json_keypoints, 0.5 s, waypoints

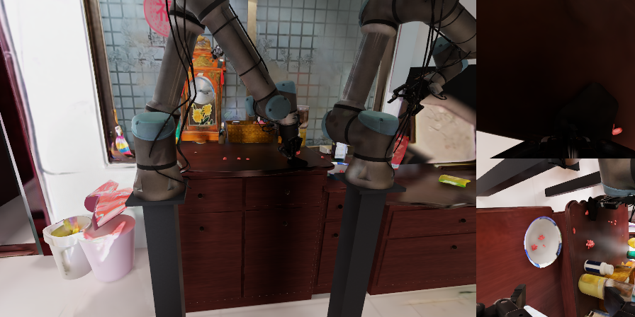R 322 -667 324, 15 73 -67, 15 65 74, 88. L 216 -152 133, 12 -21 -97, 48 -84 24, 9. Camera -715 199 445, 95 -13 -30, -13 -99 1
{"right": {"points": [304.1, -753.8, 404.4, 314.5, -701.9, 284.0, 330.2, -631.4, 363.8]}, "left": {"points": [201.1, -127.5, 249.1, 222.8, -164.8, 136.2, 208.7, -140.2, 129.1]}}

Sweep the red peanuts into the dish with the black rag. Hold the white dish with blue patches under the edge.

{"left": {"points": [206.1, -169.2, 247.6, 230.7, -202.1, 134.4, 219.2, -186.4, 129.2]}}
